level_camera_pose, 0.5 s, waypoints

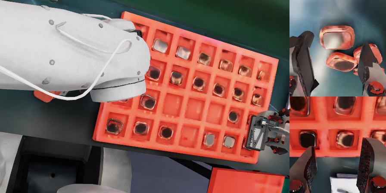R 562 587 -141, 0 100 0, 23 0 97, 39. L 132 664 3, -1 100 -2, 18 -1 -98, 40. Camera 709, 40 91 -9, 92 -40 0
R641647215500600500523500597039 L533666251499600498518499402040

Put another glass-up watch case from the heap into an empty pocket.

L530674250499600499518500402041
